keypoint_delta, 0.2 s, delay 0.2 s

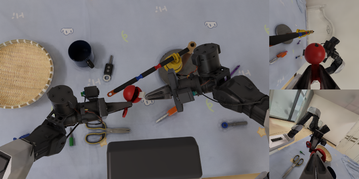R 41 692 146, -95 25 -19, -29 -50 81, 0. L -21 717 126, 98 12 18, 13 -99 -4, 15. Camera 1002, 0 97 23, 100 0 0

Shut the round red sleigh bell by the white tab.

R481488506501499499500499499 L500500500498516500502486499
